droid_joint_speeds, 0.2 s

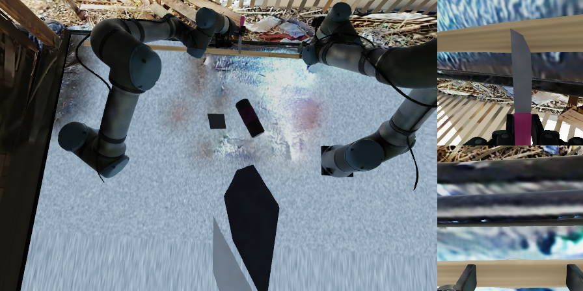R joints -63 -114 -116 -41 91 27, 527 -427 5, 1 0 -100, -1 -100 0, 88. L joints -123 -139 -84 -10 77 149, 604 -69 43, 35 -50 -79, 20 87 -46, 20. Camera -162 -10 1109, 18 1 -98, 7 -100 0

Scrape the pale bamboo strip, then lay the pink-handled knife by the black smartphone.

[0.00, 0.00, 0.00, 0.00, 0.00, 0.00, 0.00, 0.08, 0.07, -0.17, 0.08, -0.05, 0.06, 1.00]
